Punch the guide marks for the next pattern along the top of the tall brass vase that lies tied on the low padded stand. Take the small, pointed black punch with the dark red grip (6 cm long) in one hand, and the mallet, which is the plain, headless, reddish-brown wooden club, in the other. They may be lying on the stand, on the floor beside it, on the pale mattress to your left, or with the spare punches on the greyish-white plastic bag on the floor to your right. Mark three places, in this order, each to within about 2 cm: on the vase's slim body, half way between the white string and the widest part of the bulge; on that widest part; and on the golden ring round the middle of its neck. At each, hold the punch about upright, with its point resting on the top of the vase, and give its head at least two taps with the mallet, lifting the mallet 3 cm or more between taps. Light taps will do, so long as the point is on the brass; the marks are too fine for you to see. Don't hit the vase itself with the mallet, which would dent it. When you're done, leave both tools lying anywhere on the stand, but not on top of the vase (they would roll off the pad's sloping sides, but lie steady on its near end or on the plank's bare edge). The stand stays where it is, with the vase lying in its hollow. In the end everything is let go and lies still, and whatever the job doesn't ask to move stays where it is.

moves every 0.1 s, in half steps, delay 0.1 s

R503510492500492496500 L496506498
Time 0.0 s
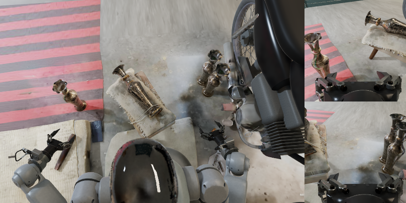C571 R582787318475560576595499532097e580747173 L387783306527558577594502466097e424762183

R508520487501482490500 L493510493498500502500
R517536476502474484494e566446489 L489518489496500502500e475466469
R519542472502468482493e571440492 L487522487494500501500e468456462
R518550468500466482491 L484532482492500501500
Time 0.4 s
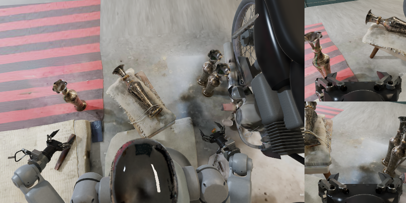C571 R583791315469560573588490546094e587741172 L385785305526559576594502466097e422759180

R517546472502466480494 L484530484494500501500
R518546470500466480493 L480534482494500503495e476468479
R516546470500466482495 L478534479492500503495e470462477
R518546470502466482494 L479538475490502501494
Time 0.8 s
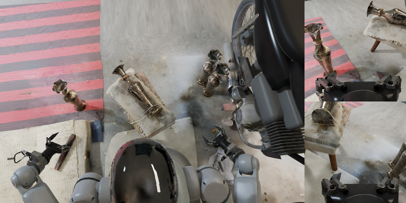C571 R586800309460564565572478566085e597734173 L382791302525563573594502465094e418754176

R518548468502466482500 L480536480492500501500
R518546470500468482493 L480536480492500503500
R516544470500468482495 L480534480492500503500e481476490
R516544470502466482493 L478534479494500501500e477474489
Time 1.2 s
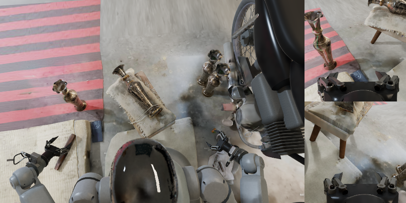C571 R589809303454569556550468580078e605731176 L378798298525568569594502465090e415751174

R516546470502466482495 L478536477492500501500
R516546470502466482493 L478538479492500503494
R516544470502466482495 L478534481492500503494
R515544472502468482493 L478536479492500501494
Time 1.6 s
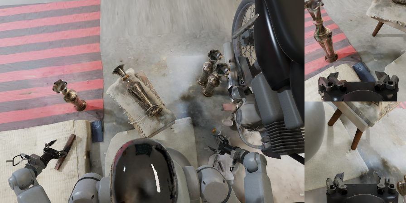C571 R592818297451574546523461589071e611729180 L373805294524572566594502465087e412747173

R515542474502468482495 L478534479492500503500
R513542471502466482493 L480536478492500503500
R513542471502466482500 L480534480494502501500
R513542471502466484494e532482524 L478536479494500501495e482486500
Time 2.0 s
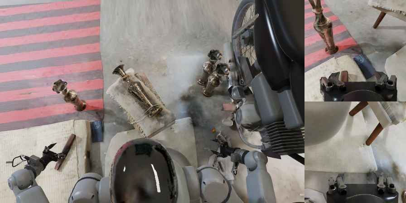C571 R596826291452580535495458590064e615728184 L369811290523575562593501464084e410746174

R513540473502466484500e537476526 L476536477492500503495e482484500
R516544468502466482493 L478536477492500503495
R512542469502466482495 L478534479492500503500
R511542471502468482493e537470530 L480536480492500501500
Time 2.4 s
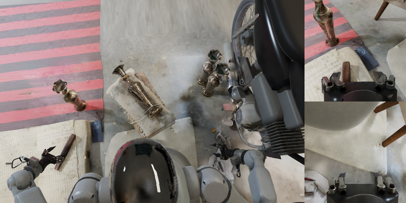C571 R600835285455586525467458585057e620725188 L365818285521579558593501464079e407744174

R511540473502466482495e546458537 L478534481492500501500
R512544463500464482493 L478534481492500503495
R512542467502464484495 L478534481494500503495
R512542469502466484493e537466542 L478534481494500501495
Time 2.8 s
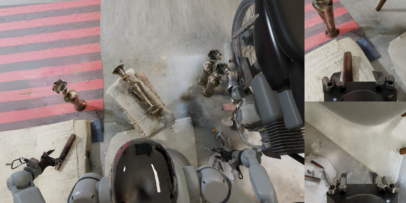C571 R603843280462591517442462572049e626721194 L361825281520582553593501464076e404743175

R511540471502468482495e548454556 L478534479492500503500
R512542463500464482493 L478532481492500503500
R510542463500464484500 L480534482494500501500
R514542467500466482494e534472558 L476534481494500503495
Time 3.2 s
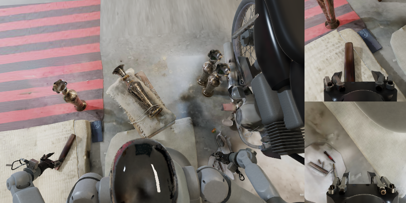C571 R606852274471595511422470554042e632716202 L357832277519585548593500463073e402743177

R512542469502466482500e537470567 L476536479492500503495
R512542463500462482493 L478532483494500503495
R512544461500464482495 L478534481494500503500
R512542465502466482493 L482532482494500501500
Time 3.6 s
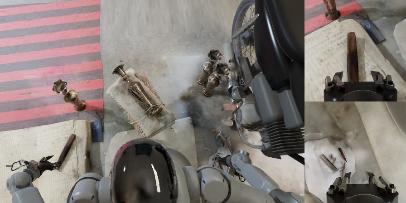C571 R610860269483598508407481532035e637713211 L353838274517588544593500463068e400743179

R510538465500470484495 L481526486494500501500
R505526474499482492500 L487516490
R504522482501484494495 L491512495
R508522483501482490500 L492512495498500502500
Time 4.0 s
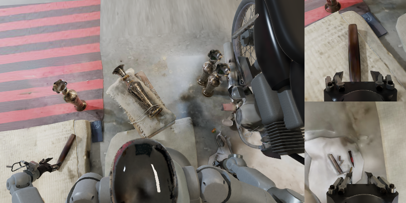C571 R612866264491599507401490514029e638715214 L350843271517590541593500463067e398743181

R506520483499486492500 L492510495
R502516484501488494500 L494506497
R503512488501492494500 L494506497
R499512488498494496500 L496504500498500500500
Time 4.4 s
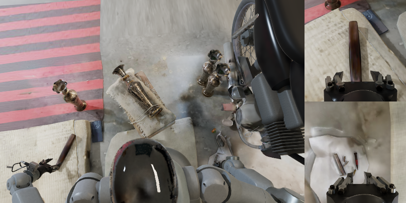C571 R613870262496600507400496503026e637717215 L349845270516590540593500463067e398743181

R501510492500494498500 L496504500
R503510490500494498500 L496504500
R503510488500492496500 L498506498
R501510492500492496500 L496504498498502502500
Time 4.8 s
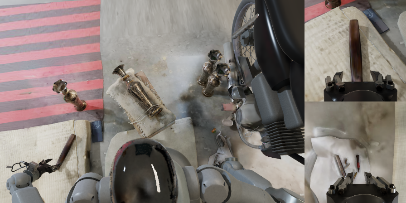C571 R614872261498600507400498498026e637718215 L348846269516590540593499463067e397744182

R499506492
R500504496
hold
hold
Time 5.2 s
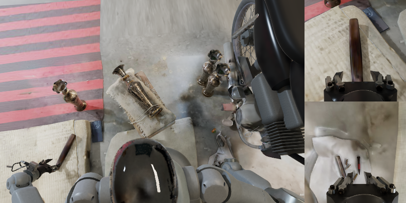C571 R614873260499600507400500496026e637719215 L348846269516591539593500463067e397744182

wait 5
R498520498500498500500 L503520508500498500500
R496540496500496500500 L508538517
R495556487498496500500 L514552522500496498500
R496562485498496500500 L512556521
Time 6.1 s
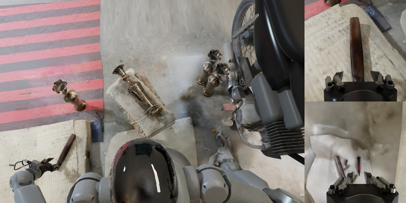C571 R614878260499600508400500493026e635724214 L348851272515591539593500463067e397746185

R497550490 L510546515
R499536492 L507532511
R500518498500500500474 L503518506500498500460
R500500500500500500474 L500500500500500500460
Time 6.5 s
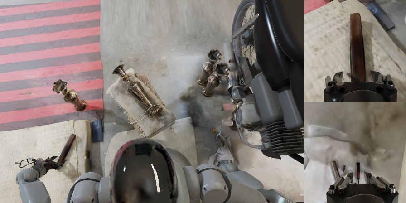C571 R613885259499600507400500491022e632730213 L350858275515591539593500464062e397750189

R500500500500500500483 L500500500500500500460
R496506500500500500492 L500502502500500500463
R498504500500500500492 L500500502500500500465
R498502500500500500492 L500500502500500500465
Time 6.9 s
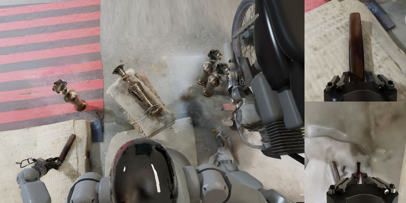C571 R613885259499600506400500491008e632730213 L350859275515591539593500464037e397750189

L500500502500500500465
hold
R498480500 L500480502
R498460500 L500458502
R502434504 L500430504
R503418510 L499414508
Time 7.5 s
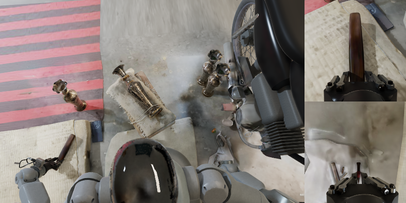C571 R613880257499600506400499491008e634726214 L350854274515591538594499465037e397748187

R501428512 L499426508
R500444514 L499444508
R501470510 L502470504
R501490508 L500486504
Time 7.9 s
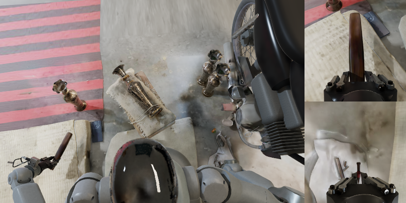C571 R613868257499600506400500491008e639714217 L350842274515591538593500464037e397743183

R499498506 L502496502
R500498504 L502496502
R502498504 L502496502
L500496502
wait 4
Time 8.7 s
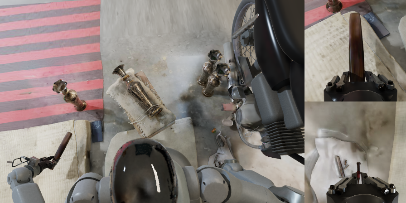C571 R613867258499600506400500491008e639712218 L350841275515591538593500464037e397743182

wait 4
R480482514497504506492 L513490508504502500490
R462464530493510509492 L526480517508506501490
R454454547493510509492 L536476524510508501490
R454454549495508508492 L535474526510510501490
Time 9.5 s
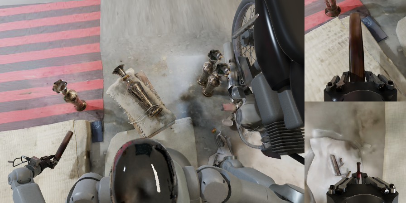C571 R608863261495600502400495496008e640711220 L353838277516590541592501462037e398743181

R455456545493508507492 L537472526510510501490
R470470531495504506492e508486533 L526480517506506503490
R470468537497506506492e511482542 L528480517506506503490
R464462532493508507492 L532476522508508501490
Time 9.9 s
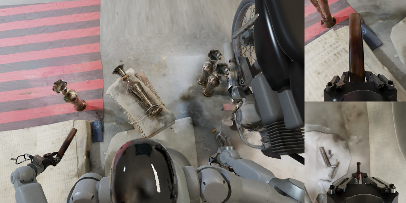C571 R600855268490599499401490503008e641709224 L359834281517588545590504457037e400743179

R455456541493508509492 L537472526510508501490
R472470533497504506492e507482543 L526480519508506501490
R470470533497504506492e508474553 L528480517508506501490
R465462528491506507492 L532474522508508501490
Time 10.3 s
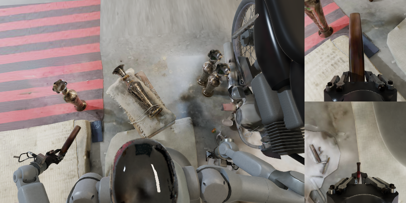C571 R593848275484599495402485510008e643706231 L365829285519585549588507453037e402743177

R457456539493508507492 L539470527508510501490
R473472529495506506492e504484539 L526478519506506501490
R469472527495506506492e502488536 L528480517506506501490
R467466524491506505492 L534476520506508501490
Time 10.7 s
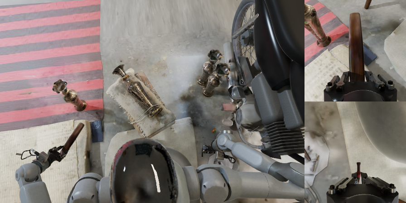C571 R585840282479597492403480516008e643704238 L371824289521583551585510448037e403743176

R456458533491508509492 L541470527508510501490
R467472522495506508492e499512506 L528480519506506501490
R467474524495506508492e499512510 L528480517506506501490
R463466526491508507492 L534476520506508501490
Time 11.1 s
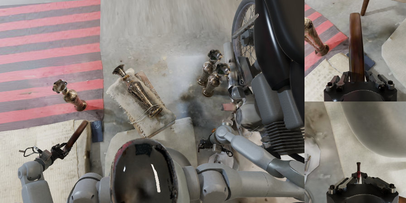C571 R578833287473596488405476522008e643707240 L377820293523581553582513444037e404743175

R455460539493510509492 L539470527506510501490
R467476522495508508492 L528480519504506500490
R469474527495508506492e497520512 L530480518504506498490
R460466530491510507492e494528517 L536476522504508498490
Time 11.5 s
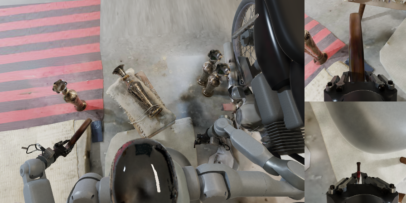C571 R571826293468593485408473529008e642714240 L383815297526580555579515441037e404743175

R455460539493510509492 L543470527504510498490
R469478521495506508492 L530478521504508500490
R467476524495506508492 L530480519504508500490
R460466530491510507492 L536476522502508500490
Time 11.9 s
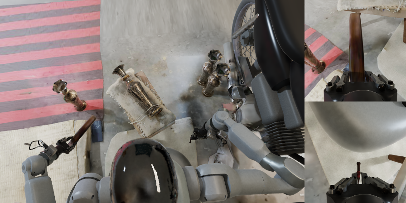C571 R564819299462591483412470536008e641719243 L389810301529578555576516437037e402743176

R451458541493510509492 L541470529502510498490
R467474526495506508492 L530478521504506498490
R467476526495508508492e493512527 L528480519502506500490e499508510
R460468532491510507492e492512535 L536476522502508500490
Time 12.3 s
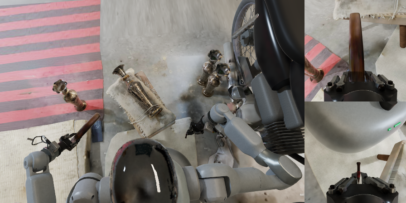C571 R556812306456588481416467543008e638726247 L395806305532577555573517433037e400743178

R456460537491510509492 L541468529504510500490
R469476523493506507492 L528480517502506500490
R467478524493508507492 L530480518500506498490
R458470533491512509492e490508537 L536476522500508498490
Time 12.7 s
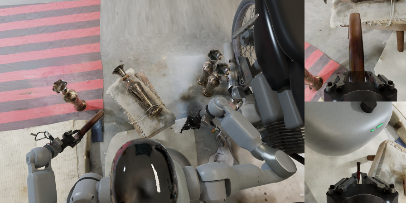C571 R549805312450584479421465550008e636729254 L401801308535577554569517430037e399744181

R449462543491512511492e489506545 L541468529502510500490
R471480525493508505492 L530480518
R467480524493508509492 L530480518500506500490
R458470532488512513492 L536476522498506500490
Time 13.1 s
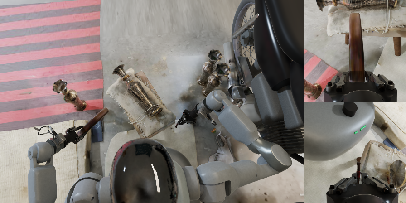C571 R541798318443579479427464558008e634731261 L407797312538577552566517427037e395744185

R451464543488516513492e485506543 L541468529500508500490
R465478528493510507492e494488534 L530478518500506500490
R469484527491510509492 L530478518498506500490e469484525
R460478534485514512492 L540472523496508500490e460480536
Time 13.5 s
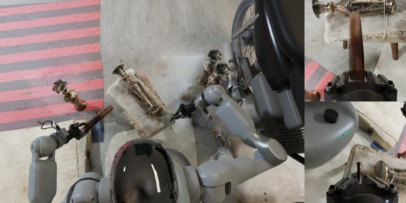C571 R533792325435573479436462567008e632733267 L414792316540577549563516424037e390743190

R453474541486516515492 L541468529498508502490
R447474540486518517492e484504532 L545468529498508502490
R447474544484520516492e486502531 L549464530496510502490
R464484532487514511492 L539470525498508502490
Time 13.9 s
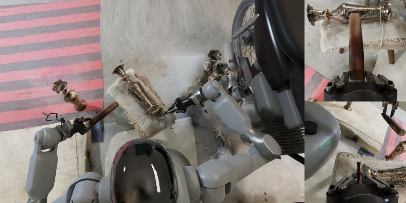C571 R523785333425563481450463578008e628735272 L422786322542579545559514420037e382739199

R460488530486516515492 L541470527496506502490
R453484539484520518492 L549466530494506501490e442434572
R464490530487516513492 L537468526498506504490e439410558
R464490530487516513492e488508513 L534476522495506506490
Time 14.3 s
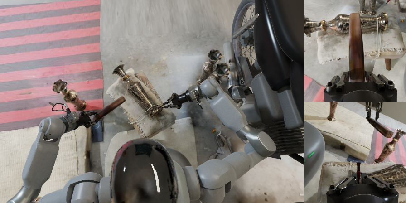C571 R515782340417553485463468587008e625738275 L431779328543581540555512418037e373729212

R460488536484520516492e487512511 L543474525491506505490
R469498523488514513492 L528480521493506507490
R469500521487514513492 L526480521493504507490
R462496532484520516492 L539472529491504507490
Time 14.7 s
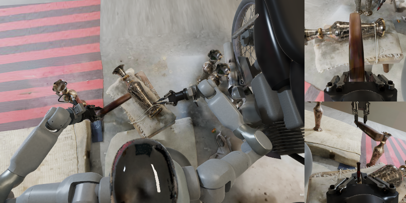C571 R508780346410543491477473594008e623741277 L439773332544583535552508415037e364700227

R469496527488516515493 L521476525495504511490e528336592
R469496523486514515493 L530478523493504507490
R464492534484520516493 L537472528489502507490
R469496525488514513493 L531470532495502508490e547416568
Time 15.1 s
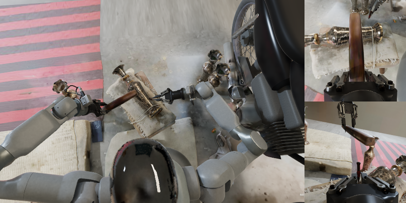C571 R502779352405532499492481598008e619745276 L447768336540587528549504413037e368667246

R469496523488514513493 L531472532495502508490e555418563
R462492534484520518493 L537468532491502509490
R467496522486516515493 L531470532495502506490
R469510521488514513493 L531480532495502506490e561442549
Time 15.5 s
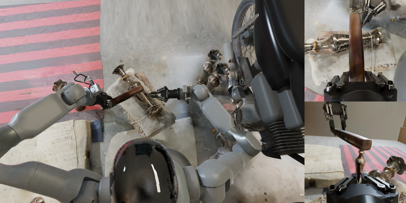C571 R495778358403523508506491599008e615751276 L455761342537590522548502412037e380651260

R471514525488516513493 L533488528491502507490e578434557
R474516517489512511493 L525488527495502508490
R485520508495504506493e477524493 L506508517
R495526506e480520496 L499520506e532478518
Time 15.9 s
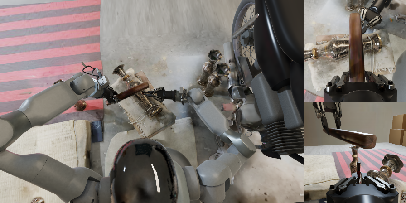C571 R490780361402516515515499599008e611755274 L461759346534593517546500411037e391642270

R498528502 L498522504e536472516
R498522502 L492518503
R498518500 L494516503
R498516498 L498512502e519488508
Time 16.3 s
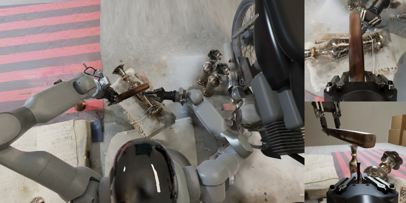C571 R490784362402515516516499599008e609758274 L461763347534593517547500412037e396639272

R496516498 L498510502e525482507
R496514498 L494508503
R496514498 L494508503
R498514498 L496510502
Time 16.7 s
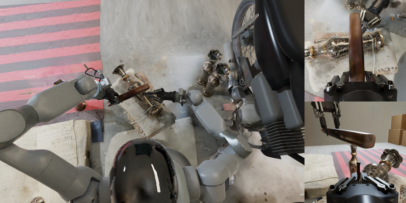C571 R490786362402515516516499599008e608759274 L461765347534593517547499411037e399638274

R498516496 L496510502
R498516496 L496508502e513492506
R498516496 L496504502e514490504
R498516496 L496500504
